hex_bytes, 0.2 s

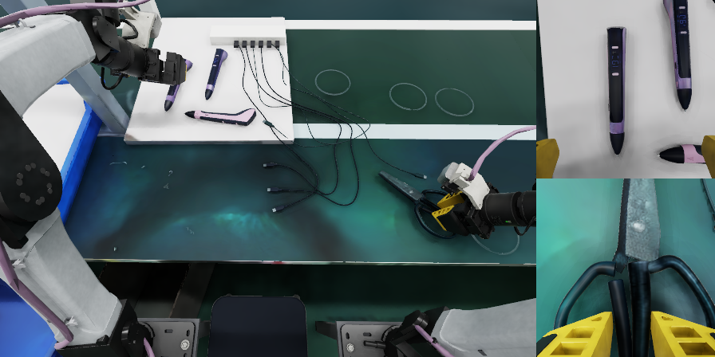R 362 525 189, -40 87 29, 64 4 76, 25. L -252 421 490, 11 79 61, 98 0 -18, 93. Camera 563, 0 89 45, 100 0 0

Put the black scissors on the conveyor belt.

8038017FF7FA7F47FEFFF800800800800800800000
